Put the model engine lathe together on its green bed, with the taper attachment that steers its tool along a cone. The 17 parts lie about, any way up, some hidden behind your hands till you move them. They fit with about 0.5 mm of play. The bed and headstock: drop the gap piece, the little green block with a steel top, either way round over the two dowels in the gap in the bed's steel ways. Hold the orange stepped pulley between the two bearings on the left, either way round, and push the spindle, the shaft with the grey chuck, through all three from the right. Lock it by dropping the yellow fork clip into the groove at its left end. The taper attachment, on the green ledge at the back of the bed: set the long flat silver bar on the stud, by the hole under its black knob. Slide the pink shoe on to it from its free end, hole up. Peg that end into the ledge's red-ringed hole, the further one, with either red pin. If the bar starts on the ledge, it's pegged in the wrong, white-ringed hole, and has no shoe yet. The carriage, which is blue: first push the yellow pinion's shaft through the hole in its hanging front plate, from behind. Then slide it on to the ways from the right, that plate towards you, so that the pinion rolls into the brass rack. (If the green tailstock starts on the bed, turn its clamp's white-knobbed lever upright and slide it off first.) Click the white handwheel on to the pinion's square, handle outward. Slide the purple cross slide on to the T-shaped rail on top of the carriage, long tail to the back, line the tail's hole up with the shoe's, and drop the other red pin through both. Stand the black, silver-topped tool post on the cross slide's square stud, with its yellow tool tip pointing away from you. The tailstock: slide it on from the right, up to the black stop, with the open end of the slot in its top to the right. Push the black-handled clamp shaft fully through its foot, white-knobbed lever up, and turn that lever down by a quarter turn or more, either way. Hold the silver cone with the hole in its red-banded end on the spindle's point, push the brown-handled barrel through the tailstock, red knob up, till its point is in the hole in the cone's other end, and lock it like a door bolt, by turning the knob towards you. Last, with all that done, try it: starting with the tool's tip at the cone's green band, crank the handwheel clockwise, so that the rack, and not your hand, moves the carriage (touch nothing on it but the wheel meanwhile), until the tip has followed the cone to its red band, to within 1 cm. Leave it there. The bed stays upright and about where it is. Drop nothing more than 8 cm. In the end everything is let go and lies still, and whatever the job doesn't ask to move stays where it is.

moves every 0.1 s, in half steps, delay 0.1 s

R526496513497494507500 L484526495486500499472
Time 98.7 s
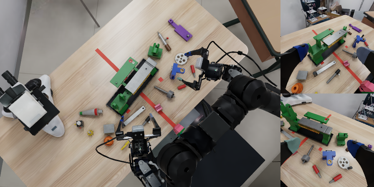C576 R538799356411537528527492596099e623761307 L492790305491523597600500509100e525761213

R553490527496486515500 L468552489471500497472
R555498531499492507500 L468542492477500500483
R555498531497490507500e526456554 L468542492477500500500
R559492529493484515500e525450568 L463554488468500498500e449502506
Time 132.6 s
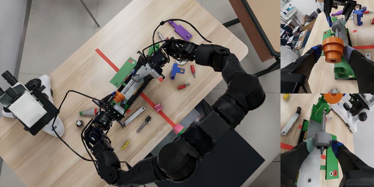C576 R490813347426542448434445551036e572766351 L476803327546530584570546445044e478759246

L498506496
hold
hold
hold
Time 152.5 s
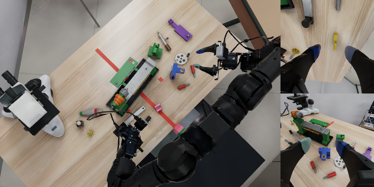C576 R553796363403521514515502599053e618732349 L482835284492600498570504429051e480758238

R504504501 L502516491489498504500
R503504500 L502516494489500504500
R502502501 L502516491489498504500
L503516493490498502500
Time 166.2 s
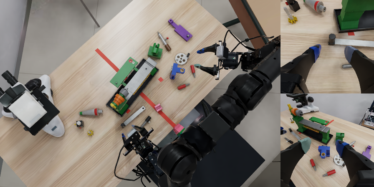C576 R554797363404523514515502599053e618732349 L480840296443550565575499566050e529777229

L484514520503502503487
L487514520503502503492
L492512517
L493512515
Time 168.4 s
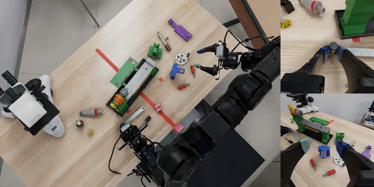C576 R554797363404523514515502599053e618732349 L475844303445550566576499565016e525780235

L481450457503488500490
L470468438503482500490
L468480428500480500490
L479486452500486500490
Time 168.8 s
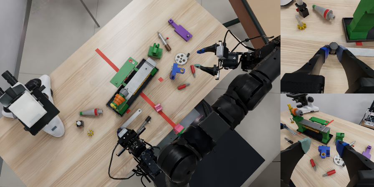C576 R554797363404523514515502599053e618732349 L470836293438550561569497573016e527776229

L478492451502486501490
L474496440502484501490
L468500425500482500490
L479502447498486499490
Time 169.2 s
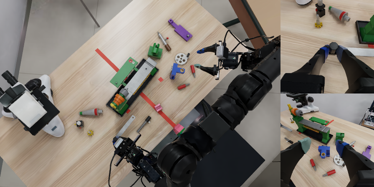C576 R554797363404523514515502599053e618732349 L465835282432549554560496580016e528774225

L480508451500486500490
L479512450501486498490
L477514443498486499490
L484510453500488500490
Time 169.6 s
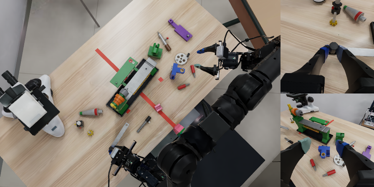C576 R554797363404523514515502599053e618732349 L461837273427549548553496585016e529773224

L484508462500490500490
L493506477
L496512486
L496516492
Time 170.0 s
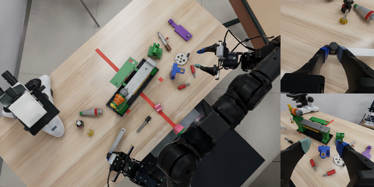C576 R554797363404523514515502599053e618732349 L460838268425549545550496587016e528773224

L495518491498496499490
L494512498
L497514497
L498516496
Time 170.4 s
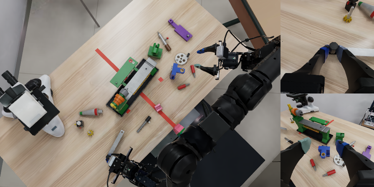C576 R554797363404523514515502599053e618732349 L458841266424549543548497588016e527774225

L498514496
L497506500
hold
hold
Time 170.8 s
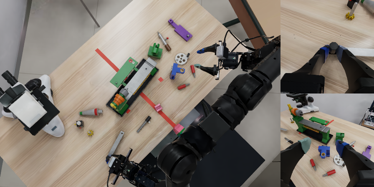C576 R554797363404523514515502599053e618732349 L458843266425550543548497588016e527775226

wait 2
L500504500502498501490
L501506498502498504490
L503508497
L503508497500500503490
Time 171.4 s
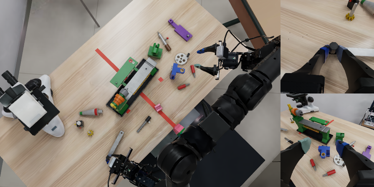C576 R554797363404523514515502599053e618732349 L458844266423548543547497588016e527776227

L500504497
hold
hold
hold
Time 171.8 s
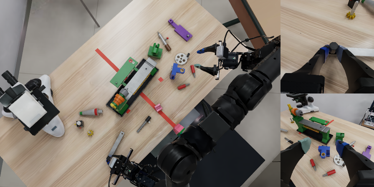C576 R554797363404523514515502599053e618732349 L458844265423547543547498588016e526776228

hold
L499500502500500500518
L499500502500500500518
L500500500500500500514
hold
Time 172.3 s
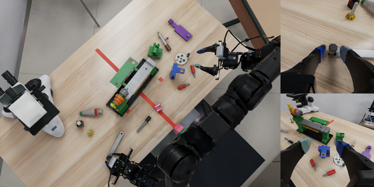C576 R554797363404523514515502599053e618732349 L458844266423547543547497588031e527776228

L519492489
L535482479
L541478474497502497518
L534478476495504496518
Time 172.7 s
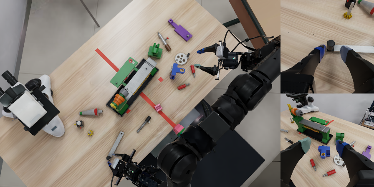C576 R554797363404523514515502599053e618732349 L464841264424547544549497587039e529773224

L517478488485512490511
L503482493477520484500
L490476500477524484500
L492480501475524483500
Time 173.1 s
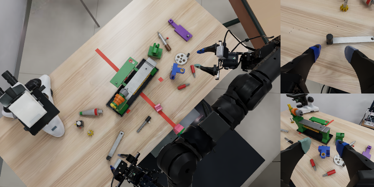C576 R554797363404523514515502599053e618732349 L466838262435561546559502581050e528767218

L495482503475524483500
L493482502475524483500
L493482502475524483500
L492482504477526481500
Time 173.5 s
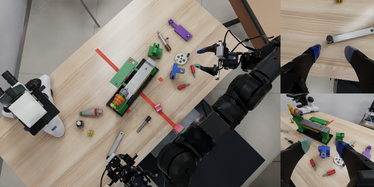C576 R554797363404523514515502599053e618732349 L465836263450575544571507571050e521761213

L489486504477526481500
L485488506475524483500
L481490511477524484500
L483494512477526484500
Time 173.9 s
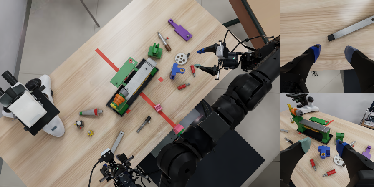C576 R554797363404523514515502599053e618732349 L463834263468588536583507556050e510757212

L487504507477524484500
L488508503477522484500
L492506501484514487500
L489506501486514489500
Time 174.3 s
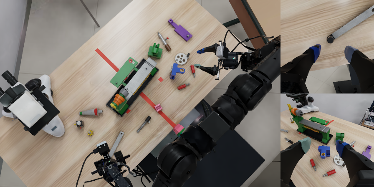C576 R554797363404523514515502599053e618732349 L462835264485595526591504540050e501758216

L493512499481518485500
L492508501485514490500
L493502502493504497500
hold
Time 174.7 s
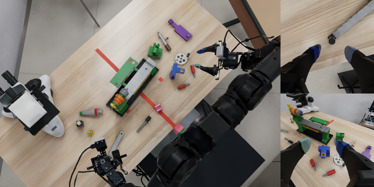C576 R554797363404523514515502599053e618732349 L460836264494598517595500531050e496760220

hold
hold
hold
L500516500500500500486
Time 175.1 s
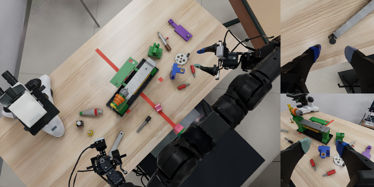C576 R554797363404523514515502599053e618732349 L460836264494598517595500531050e496760221

L500528503500502500486
L502528504500502497491
L501522506
L496518505
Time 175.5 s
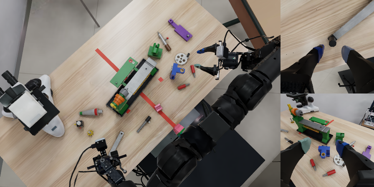C576 R554797363404523514515502599053e618732349 L460841264495599515595500530037e496763223

L500518503
L500512503
L500510503
L499512504
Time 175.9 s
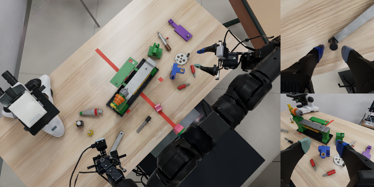C576 R554797363404523514515502599053e618732349 L460844264495599515595500530037e496765225

L499514504
L501514506
L500508503502500501471
L502502501502500501471
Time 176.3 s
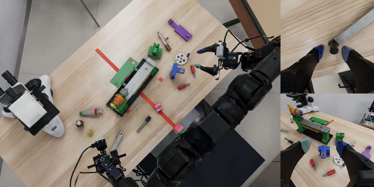C576 R554797363404523514515502599053e618732349 L460846265495599516595500530025e496766226

L500500500500500500484
L500500500500500500493
L500500500500500500493
L501500498500500500493
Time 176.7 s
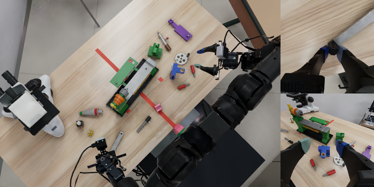C576 R554797363404523514515502599053e618732349 L460846265495599516595500530016e496766226

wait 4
L495472503501496498490
L488446506501492498490
L461432530506480502490
L446436549509470502490
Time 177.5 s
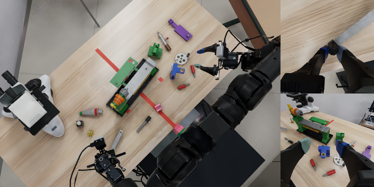C576 R554797363404523514515502599053e618732349 L458839266496599516593498537016e495765226

L452446566512468502490
L462454572512470502490
L476466562508476499490
L480468566510480498490
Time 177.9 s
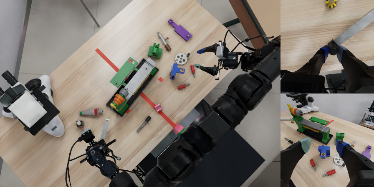C576 R554797363404523514515502599053e618732349 L451831276492598519584496554016e492766230

L485468570509482495490
L487470574509482495490
L488472575508484493490
L493474576508486491490
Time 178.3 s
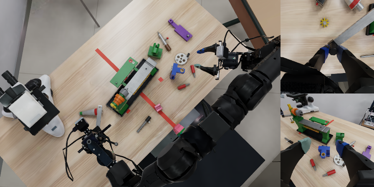C576 R554797363404523514515502599053e618732349 L448825290493597524576490564016e489769239

L493474576509486492490
L492482548505490497490
L498484547503498497490
L504484559e479488542
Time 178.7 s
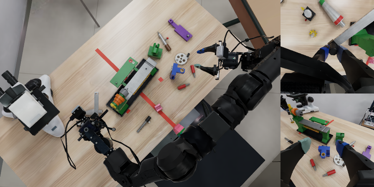C576 R554797363404523514515502599053e618732349 L448822302496596527571484569016e487771249

L503478579503502497490e476484552
L500484551
L502486545499510502490
L508488557496518505490
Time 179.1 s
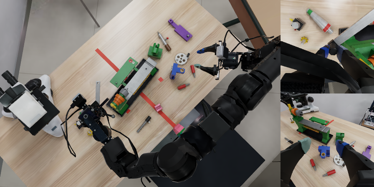C576 R554797363404523514515502599053e618732349 L449819313498596527572483567016e484769258

L511480578496524505490
L509486553499516502490
L506488546497514503490
L510492554493518505490
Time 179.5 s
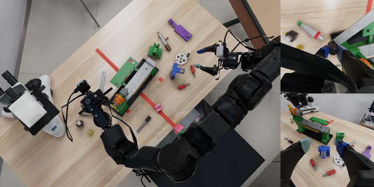C576 R554797363404523514515502599053e618732349 L451817324499597523580487558016e482766270

L521486576496522505490e497468567
L514488553500514503490e495474542
L514494540497514507490
L522500546492518509490
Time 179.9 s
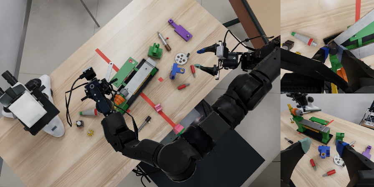C576 R554797363404523514515502599053e618732349 L454816334499598520587491548016e483762279

L535496564497522507490
L525492548499516504490
L519500521498512506490
L521508506497510507490
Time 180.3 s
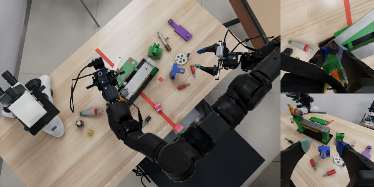C576 R554797363404523514515502599053e618732349 L461816344498598518593495537016e486760286

L530508511499510504490
L528510507497508503490
L522506508497508503490
L518504507499506502490
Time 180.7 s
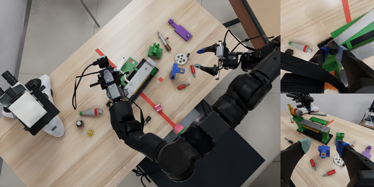C576 R554797363404523514515502599053e618732349 L465817345496598517595499531016e487761286

L516504505499506502490
L515504504e496494499
L516504505499506502490e494494501
L509502505499506504490
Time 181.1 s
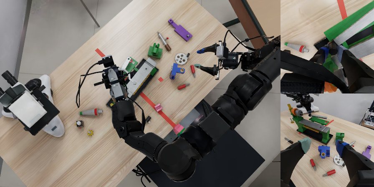C576 R554797363404523514515502599053e618732349 L470820345497599515596499527016e487761287

L501494508
L498494506
L495496503
L496496505
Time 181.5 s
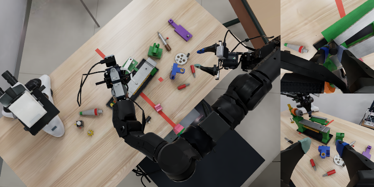C576 R554797363404523514515502599053e618732349 L470819346496599515596499527016e487761287

L497496503
L496496502
hold
hold
